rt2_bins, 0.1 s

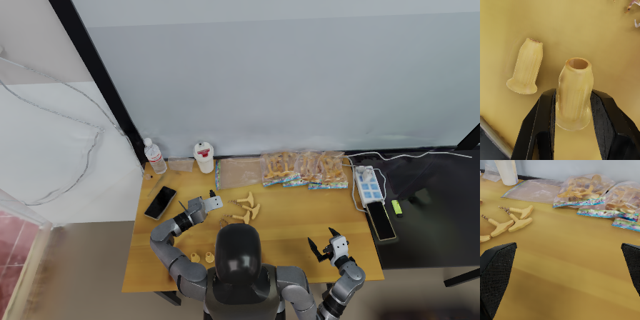R 170 -277 181, 89 38 -26, 39 -92 -2, 82. L 330 152 58, 30 -3 -95, -90 -34 -27, 25. Camera -163 -10 1152, 57 1 -82, -2 -100 -2

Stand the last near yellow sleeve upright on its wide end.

0 128 128 128 128 128 128 0 123 126 128 115 124 126 211
